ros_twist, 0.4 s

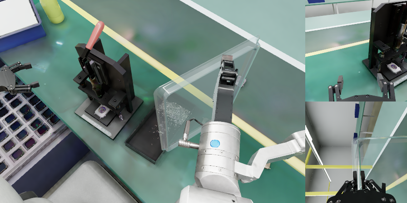R 505 -139 376, 88 47 -5, 0 -11 -99, 7. L 259 313 164, 92 -29 -25, -30 -95 1, 71. Camera 234 -197 697, 34 30 -89, 66 -75 0

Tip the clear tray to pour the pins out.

right_twist: {linear: {x: -0.019, y: 0.008, z: -0.023}, angular: {x: 0.69, y: -0.22, z: 0.17}}
right_gripper: {position: 0.000}
left_twist: {linear: {x: 0.000, y: 0.000, z: 0.000}, angular: {x: 0.00, y: 0.00, z: 0.00}}
left_gripper: {position: 0.071}
